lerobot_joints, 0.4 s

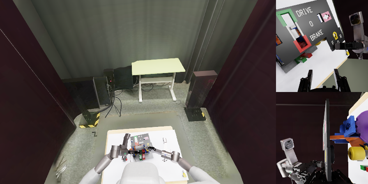R joints 11 52 -51 -86 115 28 36, 377 -76 218, 38 93 -1, 0 -1 -100, 6. L joints -18 36 37 -117 -117 54 48, 339 7 234, 17 -68 -71, -32 -72 61, 52. Camera -55 -9 1386, 71 -2 -71, -6 -100 -3
{"right_j1.pos": 11.4, "right_j2.pos": 51.7, "right_j3.pos": -51.2, "right_j4.pos": -86.1, "right_j5.pos": 114.8, "right_j6.pos": 28.3, "right_j7.pos": 36.1, "right_grip.pos": 8, "left_j1.pos": -17.6, "left_j2.pos": 36.4, "left_j3.pos": 36.9, "left_j4.pos": -117.3, "left_j5.pos": -117.2, "left_j6.pos": 53.9, "left_j7.pos": 48.3, "left_grip.pos": 74}

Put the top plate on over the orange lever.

{"right_j1.pos": 11.8, "right_j2.pos": 50.2, "right_j3.pos": -51.8, "right_j4.pos": -83.7, "right_j5.pos": 113.4, "right_j6.pos": 28.4, "right_j7.pos": 37.4, "right_grip.pos": 0, "left_j1.pos": -17.6, "left_j2.pos": 36.4, "left_j3.pos": 36.9, "left_j4.pos": -117.3, "left_j5.pos": -117.2, "left_j6.pos": 53.9, "left_j7.pos": 48.3, "left_grip.pos": 72}
